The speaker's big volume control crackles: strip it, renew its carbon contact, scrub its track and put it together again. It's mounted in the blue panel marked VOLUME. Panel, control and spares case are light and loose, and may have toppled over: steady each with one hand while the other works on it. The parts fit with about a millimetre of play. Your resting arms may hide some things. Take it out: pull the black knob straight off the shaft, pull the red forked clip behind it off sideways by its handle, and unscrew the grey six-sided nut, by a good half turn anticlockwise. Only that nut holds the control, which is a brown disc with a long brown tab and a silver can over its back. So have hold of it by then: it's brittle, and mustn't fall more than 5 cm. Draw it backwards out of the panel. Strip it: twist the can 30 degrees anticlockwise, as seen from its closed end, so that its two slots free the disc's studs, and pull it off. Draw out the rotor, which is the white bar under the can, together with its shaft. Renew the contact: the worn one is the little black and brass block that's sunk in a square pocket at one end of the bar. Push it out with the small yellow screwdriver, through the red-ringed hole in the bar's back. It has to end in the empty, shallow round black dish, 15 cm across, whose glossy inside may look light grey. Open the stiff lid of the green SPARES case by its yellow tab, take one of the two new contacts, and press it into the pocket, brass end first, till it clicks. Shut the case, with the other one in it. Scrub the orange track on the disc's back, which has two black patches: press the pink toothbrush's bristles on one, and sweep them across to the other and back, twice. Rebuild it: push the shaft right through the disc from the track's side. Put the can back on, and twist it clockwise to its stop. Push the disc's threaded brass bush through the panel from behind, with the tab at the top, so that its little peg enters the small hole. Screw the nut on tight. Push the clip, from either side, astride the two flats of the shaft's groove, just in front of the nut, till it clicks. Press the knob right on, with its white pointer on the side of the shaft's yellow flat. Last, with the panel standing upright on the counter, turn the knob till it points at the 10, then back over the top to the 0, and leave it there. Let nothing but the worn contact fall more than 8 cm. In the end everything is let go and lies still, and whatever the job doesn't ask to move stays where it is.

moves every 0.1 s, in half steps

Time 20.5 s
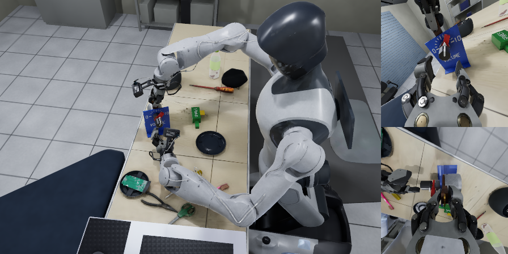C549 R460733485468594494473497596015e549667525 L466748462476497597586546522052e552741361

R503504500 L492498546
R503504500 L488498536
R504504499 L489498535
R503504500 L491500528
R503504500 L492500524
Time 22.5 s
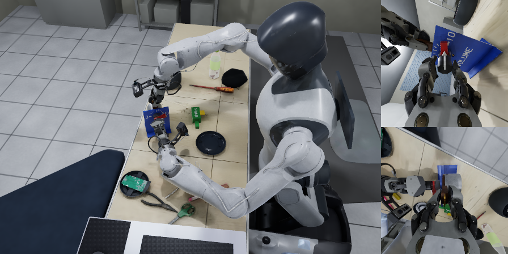C549 R460733485468594494473497596015e549667525 L464746472474498597526596509034e546738365

R503504500 L505502485497500508490
R503504500 L506502480
R500504503 L505504476
R498504507 L505504473
R495504513 L502504473
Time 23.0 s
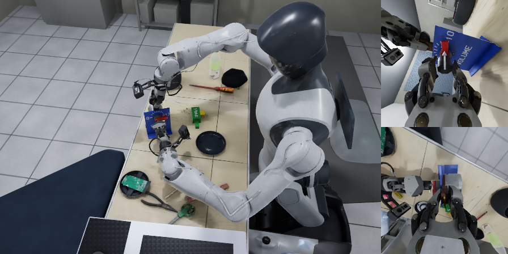C549 R461733483469595493472498596015e549667525 L465746468475498597523597508034e547737361

R495504513 L502504479
R495504513 L502504484
R495504513 L502504484
R495504513 L502504484
R495504513 L500504486
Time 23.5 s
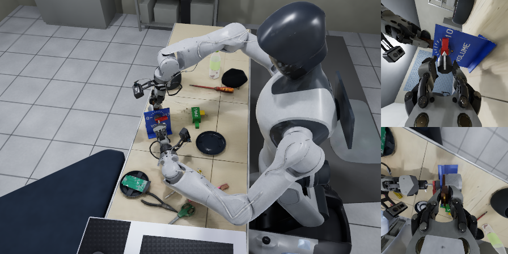C549 R461733483469595493472498596015e549667525 L466746464475498597524597508034e549737359

R495504513 L499502490
R495504513 L497498494
R495504513 L497496497
R495504513 L499498499
R495504513 L497498497
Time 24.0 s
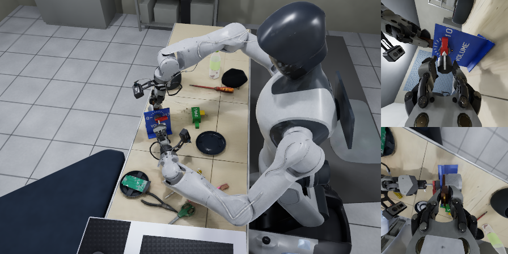C549 R461733483469595493472498596015e549667525 L466746464475498597524597508034e549737358

R495504513
R495504513
R495504513
R495504513
R495504513
R495504513
R495504513
R495504513
R495504513 L502510493486500505490
R495504513 L505520487471500513490
R495504513 L506520486466500516490
R495504513 L507520487466502516490
R495504513 L507520487466506516490
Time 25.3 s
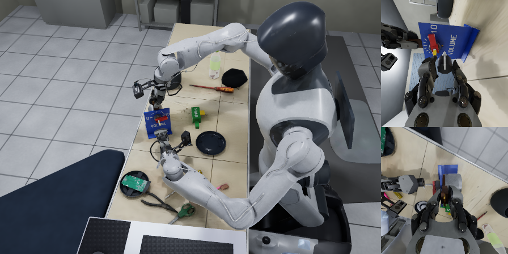C549 R461733483469595493472498596015e549667525 L467752460474521594513598482034e548732352

R495504513 L506520486467506515490
R495504513 L506518486467506515490
R495504513 L506520486466508516490
R495504513 L505520487467508515490
R495504513 L506520486467510515490
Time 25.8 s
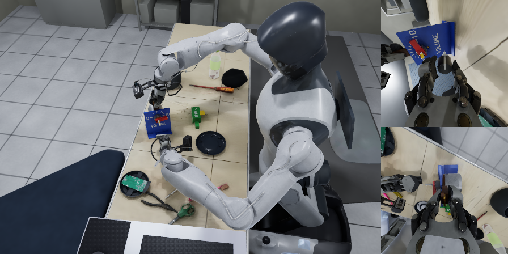C549 R461733483469595493472498596015e549667525 L468758456475545586500588453034e545725349

R495504513 L507520487467512515490
R495504513 L506518486466512513490
R495504513 L506516486467514512490
R495504513 L506512486467514512490
R495504513 L505510485466514510490
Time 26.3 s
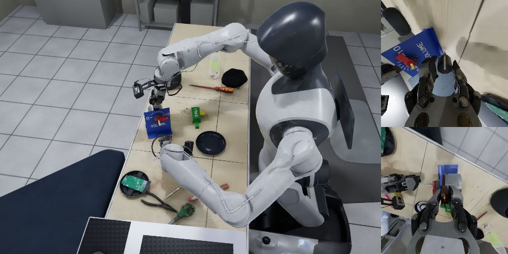C549 R461733483469595493472498596015e549667525 L470763452478568570485569429034e540718349

R495504513 L505508487469518511490
R495504513 L504504490469518511490
R495504513 L505506487469518508490
R495504513 L505500487469520508490
R495504513 L503500486467518506490e470440523
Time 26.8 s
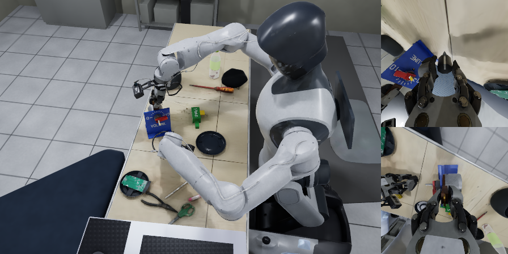C549 R461733483469595493472498596015e549667525 L472765448484584552468545417034e534709353

R495504513 L503498489469520505490e470432526
R495504513 L502496484467522506490
R495504513 L500496483467522506490
R495504513 L503496486469522502490
R495504513 L500496486470522501490e478436543
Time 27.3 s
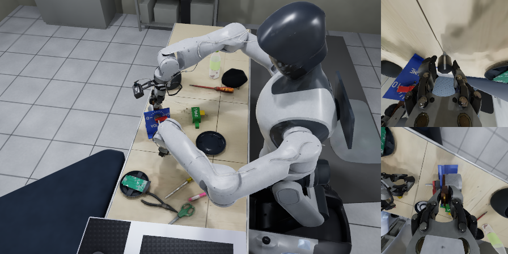C549 R461733483469595493472498596015e549667525 L474765444490595529451521415034e528696361

R495504513 L500494486470522501490e480430546
R495504513 L499494479467522501490
R495504513 L500494483469522499490
R495504513 L500498483470524498490
R495504513 L502502484470524498490e493456562
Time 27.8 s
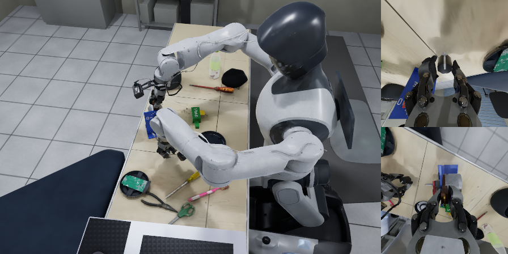C549 R461733483469595493472498596015e549667525 L476765440496600504434501424034e524685373

R495504513 L499520490479514498490e494464552
R495504513 L495528491487508501490
R495504513 L497532491493504498490
R495504513 L500522497
R495504513 L500520500e501482521
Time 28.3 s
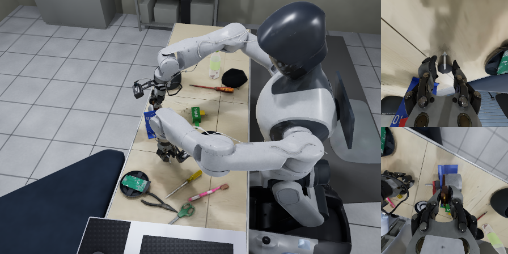C549 R461733483469595493472498596015e549667525 L476771439498600497431497428034e524682380

R495504513 L500518500e501476521
R495504513 L496514493496502504490
R495504513 L496510496
R495504513 L500510500
R495504513 L500512503
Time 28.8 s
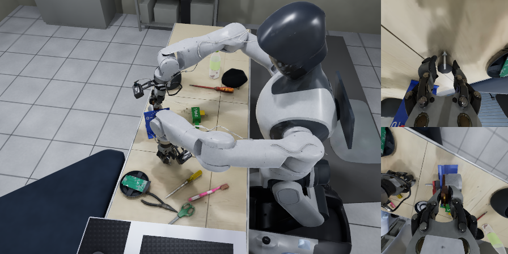C549 R461733483469595493472498596015e549667525 L475774439497600496430495428034e524680382

R495504513 L500514500
R495504513 L500512500e500494511
R495504513 L499508499e500492511
R495504513 L499506499
R495504513 L499506499499502501518
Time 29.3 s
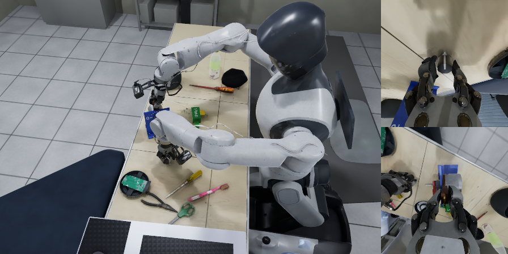C549 R461733483469595493472498596015e549667525 L475775439497600496430495428035e524680384

R495504513 L499506499500502500518
R495504513 L501506499499502499515
R495504513
R495504513
R495504513
R495504513
R495504513
R495504513
R495504513
R495504513
R495504513
R495504513
R495504513
R495504513
R495504513
R495504513
R495504513
R495504513
R495504513
R497504511 L500472500
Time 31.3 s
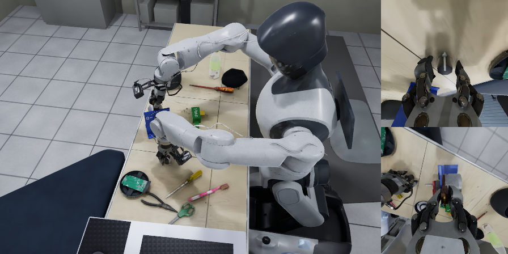C549 R461733483469595493472498596015e549667525 L476775439498600495430495429051e524679384

R497502508 L500442500
R497502506 L497424508509498497485
R498502504 L498422513516496493485
R498502504 L497450508511496495490
R498502504 L497454511517496489500
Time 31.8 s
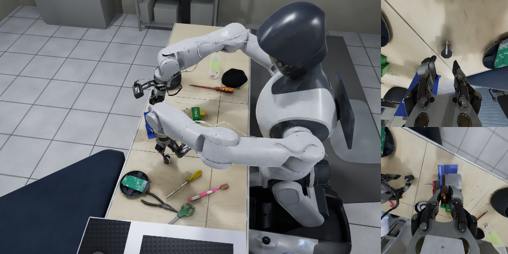C549 R461733483469595493473498596015e549667525 L476760441503600503430504428036e525674380

R498502504 L501444518527494482500
R498502504 L494440520532488484500e505492479
R498502504 L497450520532488484500e503494480
R498502504 L497462517530486485500
R498502504 L497470517531482487500
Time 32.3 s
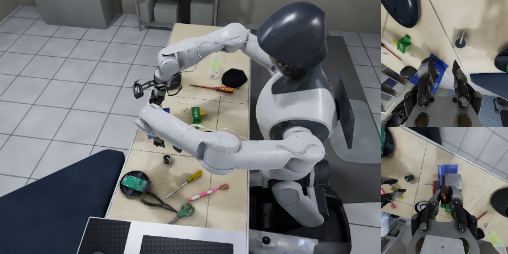C549 R461733483469595493473498596015e549667525 L476748446516594531441534427036e526674375

R498502504 L500480520531482487500
R498502504 L500486520530482488500
R498502504 L500492520530482488500
R498502504 L501494518530480485500
R498502504 L501496518530480485500
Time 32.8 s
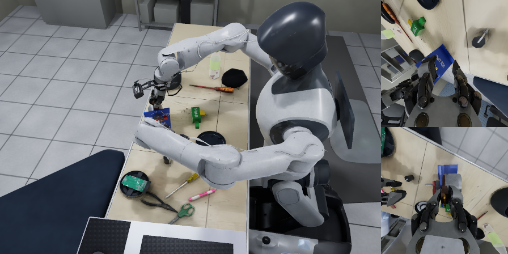C549 R461733483469595493473498596015e549667525 L476744451519579558458560432036e527680366

R498502504 L501498518529482487500
R498502504 L501498518530482485500
R498502504 L501498518530482482500
R498502504 L502498517529482484500
R498502504 L501498518529482484500
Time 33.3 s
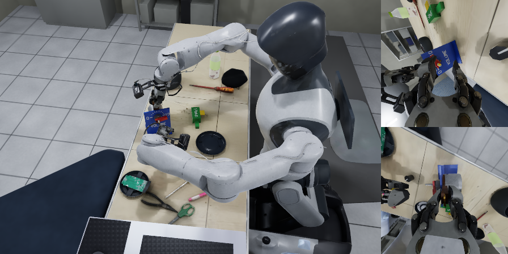C549 R461733483469595493473498596015e549667525 L475744456517558579478581445036e528689360

R498502504 L502498517529482484500
R498502504 L501500518527480485500
R498502504 L501500518526478484500
R498502504 L502498517526478484500
R498502504 L501498516524476485500
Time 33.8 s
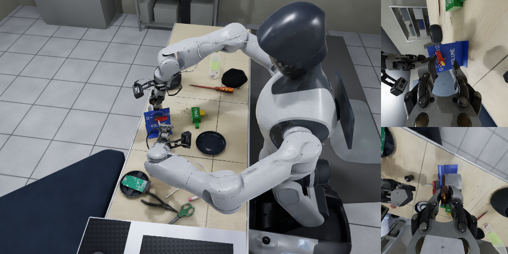C549 R461733483469595493473498596015e549667525 L475743460507535593499594465036e531697354

R498502504 L501500516523474484500
R498502504 L502500517522474485500
R498502504 L504500516520474486500
R498502504 L505498509512484492500
R498502504 L504500507512486492500
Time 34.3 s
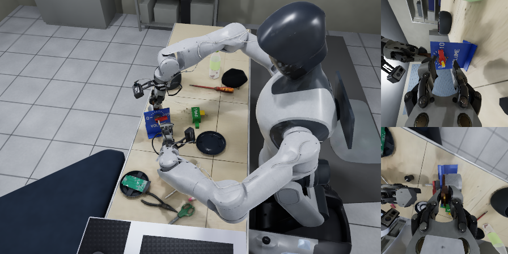C549 R461733483469595493473498596015e549667525 L475744464490520597515597482036e535703349

R498502504 L496496510514482492500
R498502504 L503502509513484490500
R498502504 L503498509514484492500
R498502504 L500498508516482490500
R498502504 L501500510516482490500
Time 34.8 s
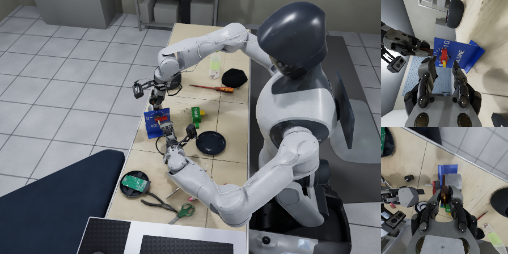C549 R461733483469595493473498596015e549667525 L474744466475509597524597498036e537707348

R498502504 L501500504509490495500
R498502504 L503500503
R498502504 L499496501
R498502504 L497496500
R498502504 L499496499
R498502504 L500496500
R498502504
R498502504 L497496500
R498502504 L497496500
R498502504 L497496500
R498502504 L497496500
R498502504 L497496500
R498502504 L499496499
R498502504
R498502504
R498502504
R498502504
R498502504
R498502504
R498502504
R498502504 L490504521500502508500
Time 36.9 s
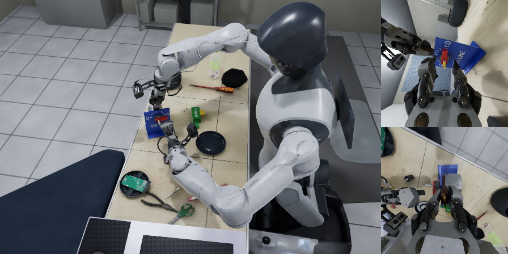C549 R461733483469595493473498596015e549667525 L474744467473506596525597501036e537709349

R498502504 L481506543500502514500
R498502504 L486506552498502510500
R498502504 L490504545
R498502504 L491502534
R498502504 L492502527
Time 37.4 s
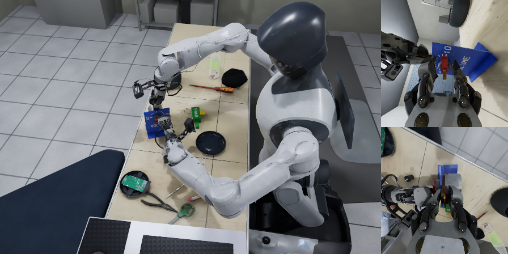C549 R461733483469595493473498596015e549667525 L471744477473506596520598500036e533711357

R498502504 L497502514
R498502504 L500500506
R498502504 L499500501500502500464
R498502504 L500500503500502500464
R498502504 L500500503500500500478
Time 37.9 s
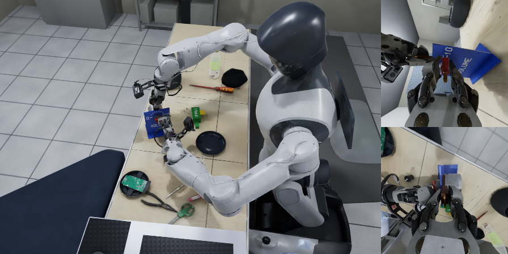C549 R461733483469595493473498596015e549667525 L470744478474505596519598500017e532711358

R498502504 L501504501500500500484
R498502504 L501504501500500500484
R498502504 L500504500500500500484
R498502504 L508502503
R498502504 L518500505
R498502504 L524500508
R498502504 L524500508
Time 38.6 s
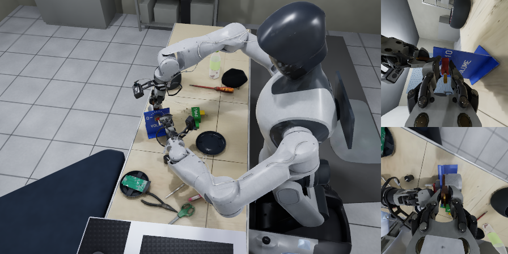C549 R461733483469595493473498596015e549667525 L472743478473505596520598500017e533711358

R498502504 L520500506
R498502504 L514502503
R498502504 L510502502
R498502504 L510502502
R498502504 L514500503
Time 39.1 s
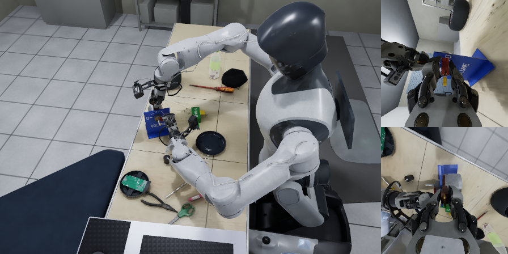C549 R461733483469595493473498596015e549667525 L476743479473505596520598500017e533711357

R498502504 L513500505
R498502504 L507500502
R498502504
R498502504
R498502504
R498502504
R498502504
R498502504
R498502504
R498502504
R498502504
R498502504
R498502504
R498502504
R498502504 L509500472
